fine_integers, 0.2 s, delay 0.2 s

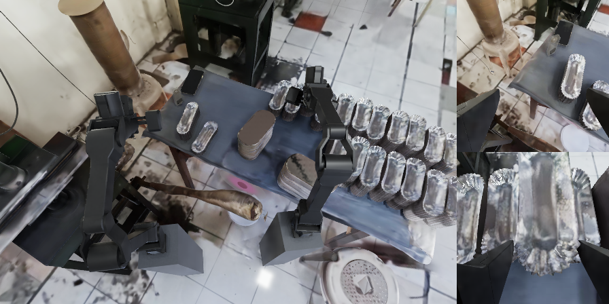R 451 -378 156, 53 -32 -79, -53 -85 -1, 60. L 350 259 295, 76 -1 -65, -1 -100 1, 86. Camera -153 -2 915, 48 -3 -87, -10 -99 -2
45068,-37786,15644,27086,-7758,9350,5962,34979,25929,29473,28389,-24,13173,8565

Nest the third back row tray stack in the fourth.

45050,-37790,17049,27082,-7750,9363,5369,34983,25929,29481,28386,-24,13179,8565
